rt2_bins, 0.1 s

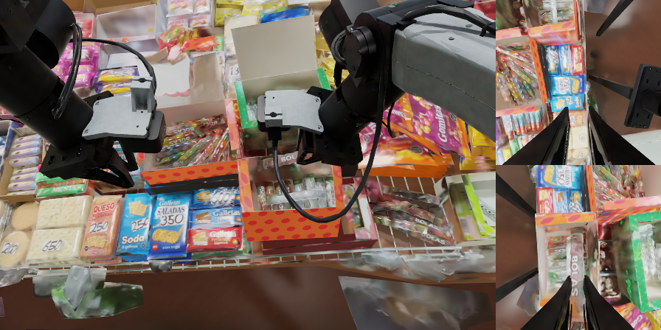R 338 18 136, -4 43 -90, 98 20 5, 15. L 239 235 205, -4 -30 -95, -98 -19 10, 23. Camera 59 1 592, 47 18 -86, 20 -98 -10

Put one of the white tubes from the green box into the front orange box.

0 129 129 119 128 127 129 228 128 128 128 128 128 128 197
